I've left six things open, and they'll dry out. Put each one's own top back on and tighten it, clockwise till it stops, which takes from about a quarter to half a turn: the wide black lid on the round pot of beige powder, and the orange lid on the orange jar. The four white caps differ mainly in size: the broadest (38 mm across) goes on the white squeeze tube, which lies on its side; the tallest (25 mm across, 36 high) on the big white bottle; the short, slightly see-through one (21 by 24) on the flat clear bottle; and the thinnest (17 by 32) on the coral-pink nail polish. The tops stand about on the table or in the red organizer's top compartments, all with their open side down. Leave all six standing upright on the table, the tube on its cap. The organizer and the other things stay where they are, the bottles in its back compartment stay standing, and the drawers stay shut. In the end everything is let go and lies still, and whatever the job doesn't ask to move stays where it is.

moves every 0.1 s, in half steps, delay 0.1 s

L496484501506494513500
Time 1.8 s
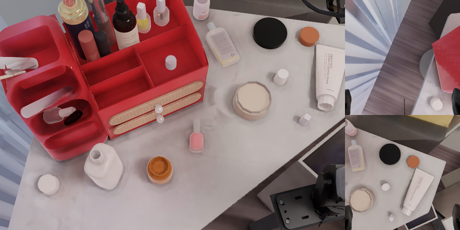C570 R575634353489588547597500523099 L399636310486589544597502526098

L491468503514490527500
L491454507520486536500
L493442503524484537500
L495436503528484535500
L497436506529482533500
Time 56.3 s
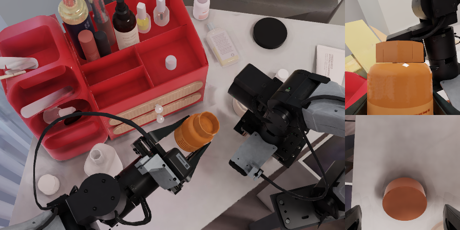C570 R546703309504600499422504562080 L510656303573498568565529430051

R505522497
R505522497
R505516497
R500510500498502498500
R495506507502502502500
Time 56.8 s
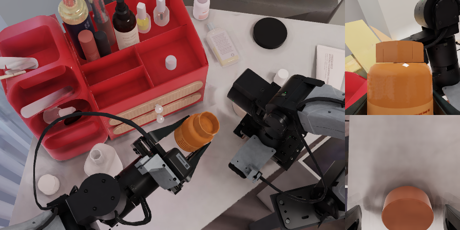C570 R546707309504600499422504562080 L510656303573498568565529430051

R495506505
R500506502
R502504498
R502504498
R502504498
R502504498
R502504498
R502504498
R502504498
R502504498
R502504498
R502504498
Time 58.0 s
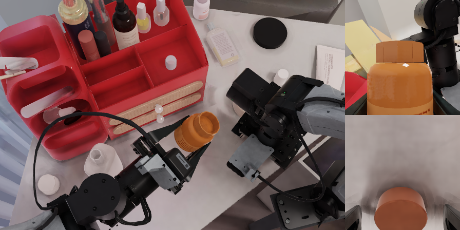C570 R545707310503600500422502562080 L510656303573498568565529430051

hold
hold
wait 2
R500500500500500500460
R500500500500500500460
R500500500500500500460
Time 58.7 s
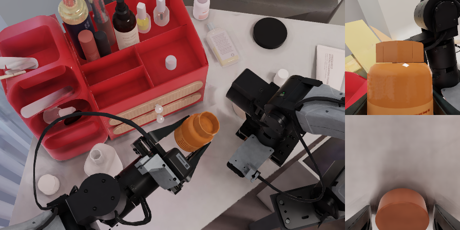C570 R545707310503600500422503562045 L510656303573498568565529430051

R500500500500500500460
R500500500500500500460
R500500500500500500460
R493456503502500502490
R485414504503498505490
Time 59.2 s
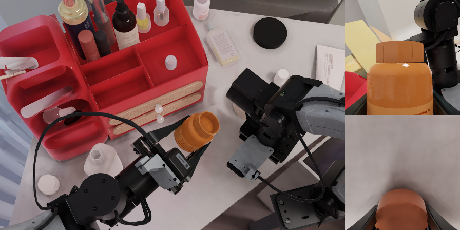C570 R546707309505600498422505562044 L510656303573498568565529430051

R458374497506490521490
R431358490510484536490
R435356475506476538490
R445356468506474538490
R453354476508474538490
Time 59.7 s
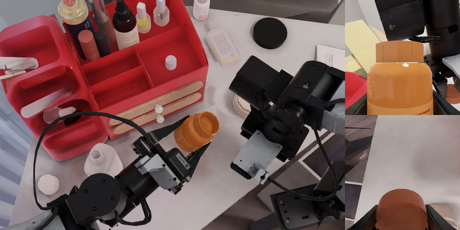C570 R540682304492600499416494554044 L510656303573498568565529430051

R460350483509472540490
R464350498510474538490
R467352504510476538490
R456358509508474538490
R443364511504472537490
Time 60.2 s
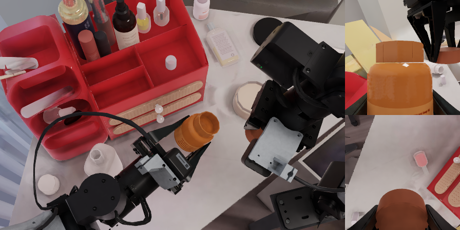C570 R533654303470595500413473541044 L510656303573498568565529430051

R439394502501470531490
R442420494500470524490
R447436487499470520490
R448438483501470520490
R453464480499476516490
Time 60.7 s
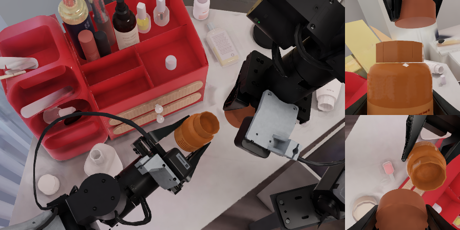C570 R521639304458590493412461528044 L510656303573498568565529430051

R461488479498484510490
R466502484499490508490
R474508487497494506490
R482514489496496501490
R486512489
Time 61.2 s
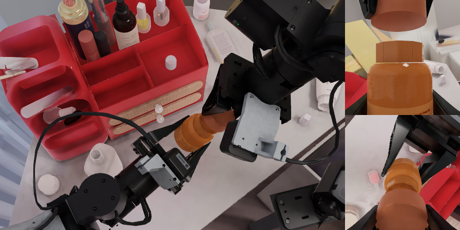C570 R515640302454588489412457521044 L510656303573498568565529430051

R488510490496498499490
R496500499500500500490
R501490506506502503490
R503488507506502503490
R503488507506502503490
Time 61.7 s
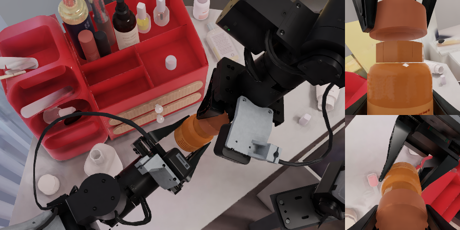C570 R514641301455588488412458521044 L510656303573498568565529430051

R503488505506502503490
R503488505
R503488505
R503488505
R503488505
R503488505
R502488502
R502488502
R502488502
R500490502
R500490500
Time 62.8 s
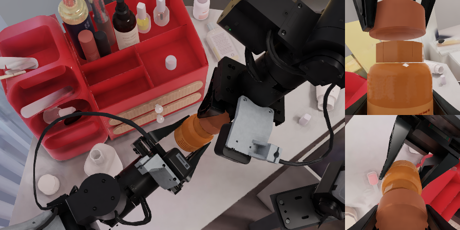C570 R514641302455589490412457520044 L510656303573498568565529430051

R498496500504498503490
R498502502506496503490
R498508500506494503490
R500516498506492501490
R501522496504490499490
R501518496503492496490
R503512494503494496490
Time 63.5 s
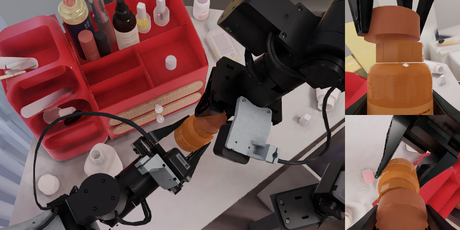C570 R513642303453588491412455518044 L510656303573498568566529430051

R503510496502494498490
R503510496
R501508496
R501508496
R501508496
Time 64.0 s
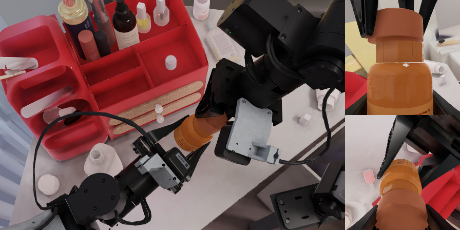C570 R513642302453588491412455517044 L510656303573498568566529430051

R501508496
R501508496
R501508496
R500506498
R500504500
hold
R496510499
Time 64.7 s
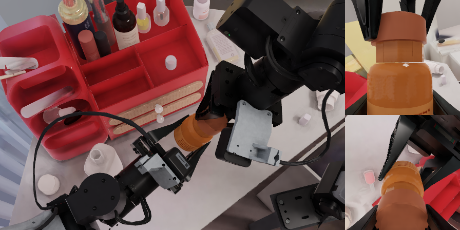C570 R513643302454588491412455515044 L510656303573498568566529430051

R492516499
R492516499502498498490
R494514499
R494514499502498500490
R494516499
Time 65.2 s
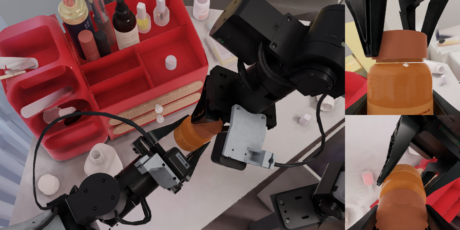C570 R512646302454588491412455513044 L510656303573498568566529431051

R494516497
R496514497483524493490
R494514497467550490490
R494512497453574488490
R496512497445586487490
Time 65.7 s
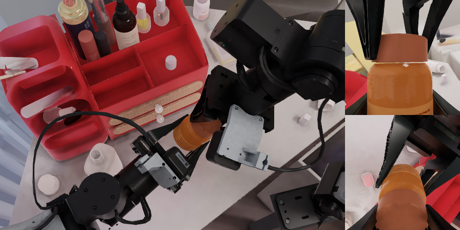C570 R511646302453588492414456525044 L509656303573498568566529431051

R496510497444592486490
R496510497442596486490
R496510497440598486490
R496510497440598486490
R496510497440598486490
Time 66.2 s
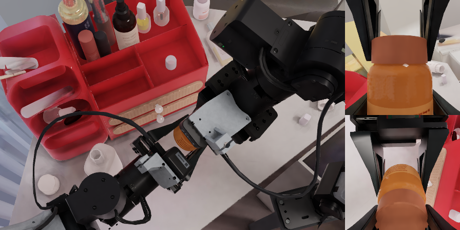C570 R511646302453588491444478580044 L510656303573498568566529431051

R496510497440598486490
R496510499438600485490
R496510499438602485490
R496508501436604485490
R495508503436606485490
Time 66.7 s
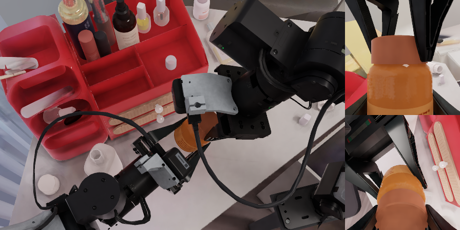C570 R511647302453587489494509599044 L510656303574498567565529429051

R495508503436606485490
R495508503436608485490 L498496502
R493508503449586489490 L497496504
R491508507455574490490 L492496509507490505490
R490510510463560492490 L490496512511486508490
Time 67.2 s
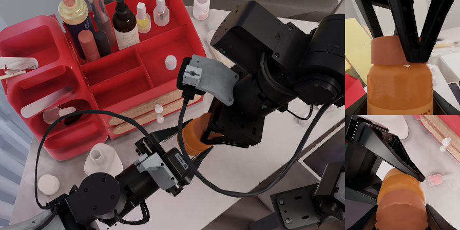C570 R512647302452587488530529591044 L511656301577498564562523425051

R492510509471548493490 L488496512511486508490
R492510509475540494490 L487496514510486510490
R492510509477536494490 L487496514510488510490
R492512509477534494490 L487496514511488508490
R492512509477534494490 L488496512511488508490
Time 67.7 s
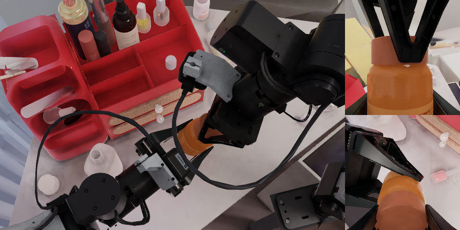C570 R512647302452587488536531588044 L511656301577498564563523425051

R492512509477534494490 L487496514510488510490
R492510509479534494490 L487496514510488510490
R492512509479532494490 L488496512511488508490
R492512509479532494490 L489496514511488508490
R492512509479532494490 L487496514511488508490
R497506504487518496490 L487496514511488508490
R500500500494506497490 L487496514510488510490
R500500500494506497490 L489496514510488510540
R500500500492506497490 L490496512511488508540
R500500500492506497490 L490498510509490508535
R502494498 L493514505501494506505
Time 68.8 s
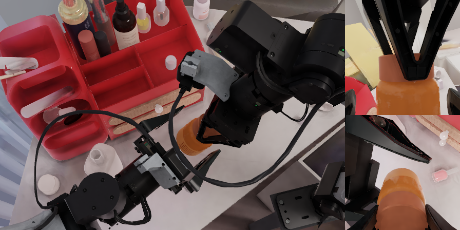C570 R512648302453588488538533586044 L510653303574495567565528430092

R502490498 L496518501497498506500
R502490498 L496520499495498505500
R502490498 L498522500495500505500
R502490498 L498520500495500505500
R521496520 L481514482495500505500
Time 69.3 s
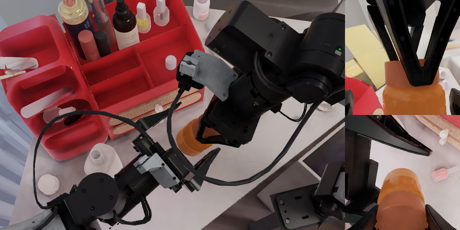C570 R512648302454588487539533586044 L510653303573495568566530431094

R537500543 L463508465495500505500
R551510555502498502490 L465514468495500505500
R556516550502492500490 L477538482492500509500
R547514534502488500490 L491564494487500516500
R532528516502492490490 L495570495487500518500
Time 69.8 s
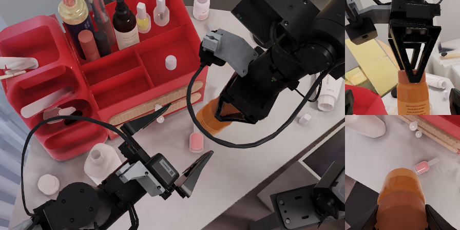C570 R522651314456589490547532582044 L506645300573489568568528432094

R522550500500496476490 L493566495487500516500
R533568487502506466490 L493562495489500514500
R542576481504514462490 L493562495489500514500
R542562483507516469490 L493562493489500514500
R540554489509520473490 L495560493489500514500
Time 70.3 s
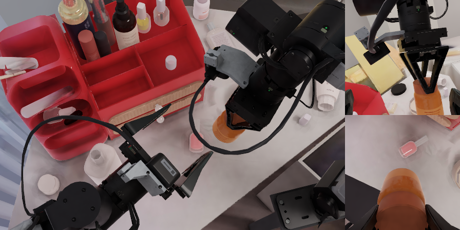C570 R528665311475596488554524581044 L506646300572490568568529432094

R540558493510520475490 L495560493489502514500
R542566491509520473490 L493560495489502514500
R546568494509520473490 L495560495489502514500
R545566496510520475490 L495560495489502514500
R543558499510518477490 L495560495489502514500
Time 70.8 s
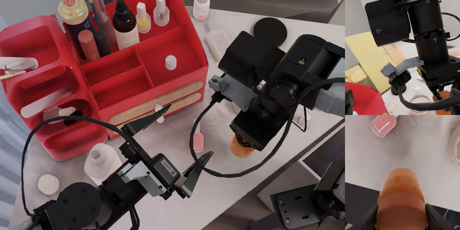C570 R535678308489599492565513575044 L506646300572490568568529432094

R535544500509516481490 L493560495489502514500
R522536502510510488490 L495560495489502514500
R513532504509506493490 L495548495490500510500
R512530502507502495490 L496540497492500509500
R510524502505502495490 L496540497492500509500
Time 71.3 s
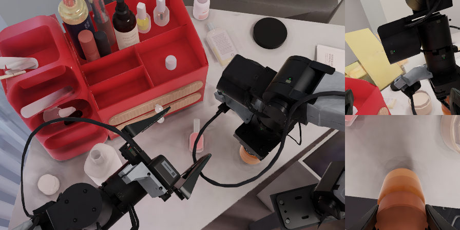C570 R540689308498600495572505570044 L506648300573492568567529432094

R508520501505500497490 L497540495492502509500
R506516503 L497540495492502509500
R506516501 L497540495492502509500
R506516501 L497540495492502509500
R508518501503500494490 L497540495492500509500
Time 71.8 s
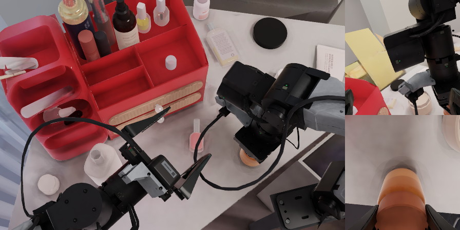C570 R541693308498600495572504569044 L506649300573493568567529432094

R506512501503500494490 L496530497493500507500
R506508503503498494490 L498528498495500505500
R506506503503498496490 L498526498495502505500
R506506503 L498524498495502505500
R506506503503498496490 L498524498495502505500
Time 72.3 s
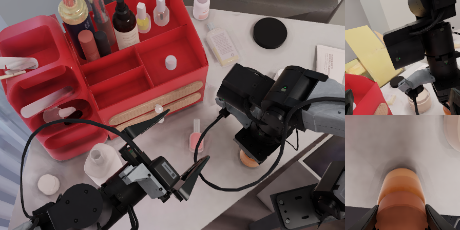C570 R541694308499600495573504568044 L505651299573494568567530432094

R506506501503498494490 L498524498495500505500
R506506501503498494490 L498522498495500505500
R506506501503498494490 L498524498495500505500
R506506501 L498522498495502505500
R506506501 L498522498495502505500
R506506501 L498522498495502505500
R506506501 L498522498495500503500
R506506501 L498522498495500503500
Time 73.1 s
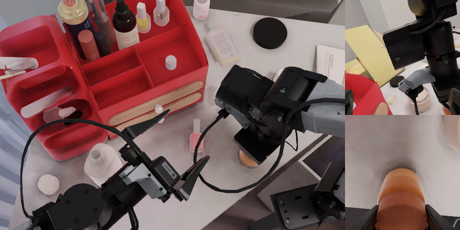C570 R541694308499600497572503569044 L505651299573495568567530432094

R508504501 L498522500495500503500
R506504501501500496526 L503526509487498504495
R506506501501500496526 L509528520479494505495
R506504501500500498522 L513528533473490505500
L515510541472486499500
R493464503503500505500 L517504543468484495493
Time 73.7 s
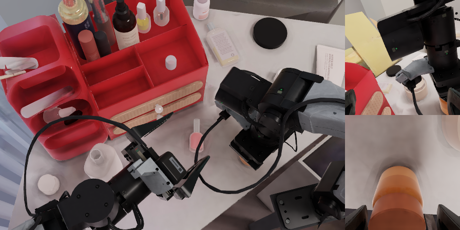C570 R542696308502600497572501569069 L507656301571507570566526430089

R491434507503500507500 L516510547462480496493
R484426509506500511500 L511510542468482497500
R490420535509486516500 L511510540466480494494
R514424547507474509500 L513516541462478496494
R511440542505474509500 L511510532470482495500
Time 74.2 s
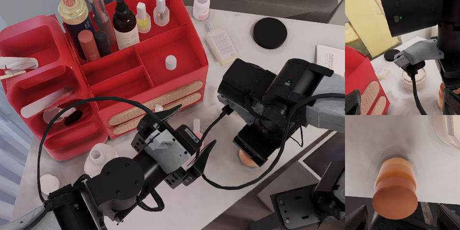C570 R544688309503600496571500570069 L510660307565524573571515432078

R520452548505462509491 L511510530469480493494
R538460551501454506491 L513516529464478496494
R556466554499446506488 L523528520458476499491
R560474553499438508492 L529530509458476499494
R541480535501446508500 L523516506470480495500
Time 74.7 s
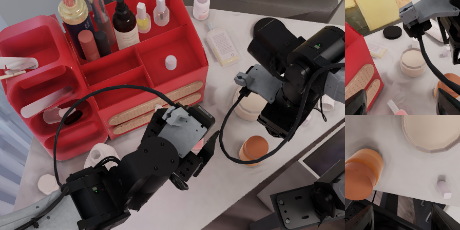C570 R555684319504600494557502582054 L513667311553547570579502439065

R542490529501444508491 L522516502473480493494
R550502529501444508492 L520524499470476499494
R545504522501454508500 L518522501474478500500
R548516514501450506500 L516522501474476498500
R555526513503446507500 L510524500471472501500
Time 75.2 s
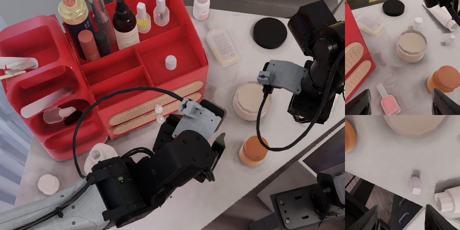C570 R565686324503600495534504594046 L515672309544561566585494448060

R547522510503454507500 L510520500478476500500
R523504508503464505500 L510524500478472500500
R503488509503476505500 L505530497475466506500
R497486508505486505500 L501540494472460509500
R497486508505492505500 L501542492472458507500
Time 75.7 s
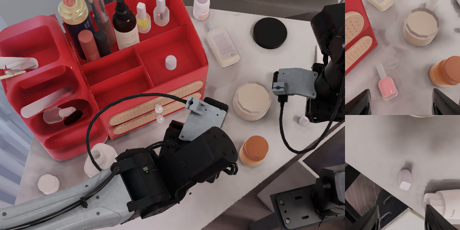C570 R570689325503600495517505598046 L515679307528577558593494463060

R497486508505494505500 L497542493476456508500
R497486508505496505500 L495536495481458507500
R497486508505498505500 L498528498489464504500
R497486508505498505500 L498524500493468503500
R497486508505498505500 L496520499495472505500
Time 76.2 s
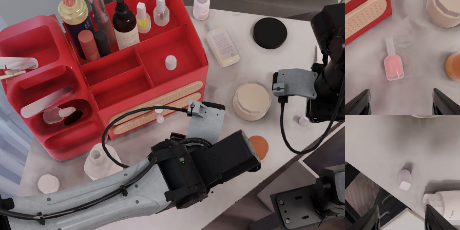C570 R570689325503600495516505599046 L513686305511586550598497483060

R497486508505498505500 L494520499495474507500
R497486508505498505500 L496518499497476508500
R497486508505498505500 L498518500499478506500
R497486508505498505500 L500514502499484504500
R499486508503498505500 L496514501499490504500
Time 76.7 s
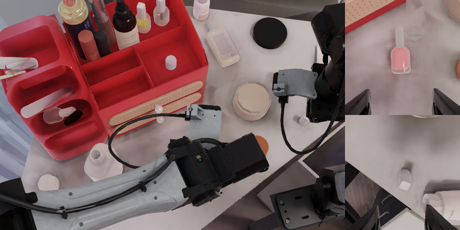C570 R571689325503600495515504599046 L512689303501588547600501496060

R497488508 L494512501497494504500
R494488509 L494512501497496504500
R494490509 L494512501497496504500
R495490507 L494512501497496504500
R495490507 L494510501497496504500
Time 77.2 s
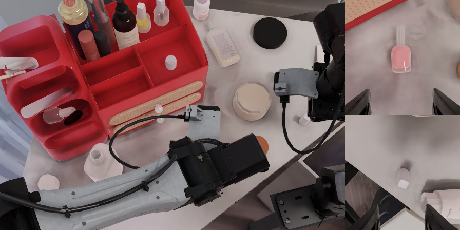C570 R571689325503600496515504599046 L512689303501589546600501497060

R495490507 L494510501497496504500
R495490507 L494510499
R495490507 L496510499
R493490507 L496510501
R493492505 L494510501
R496496501 L494510501
R496498499 L496510501
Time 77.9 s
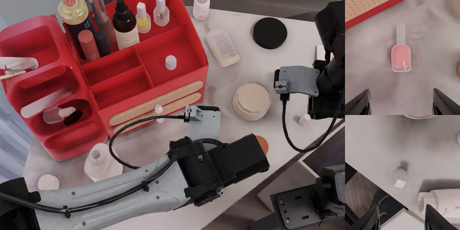C570 R570688326502600497515503599046 L512690303501589546600501497060

R496498499 L496510501
R496498499 L496510501
R496498499 L496510499
R496498499 L496510499
L496508501
L496506501
L496506501
L496506501
L498506502
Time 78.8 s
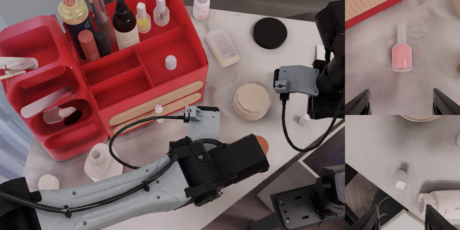C570 R570688326501600497515503599046 L512690303500589545600501497060

L498506502
L498506502
L498506502
L498506502
L498504502
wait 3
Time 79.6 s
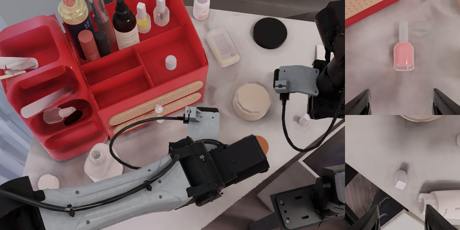C570 R570688326501600497515503599046 L511691302499589545600502498060

R503522494 L500520514500500502500
R506544487496500499500 L499542528499500504500
R507566481494500497508 L498560536499500506508
R509574473490500498508 L495562532499502506508
R508564475490500498505 L492552521497504506500
R508556477490500498500 L487548514497504508500
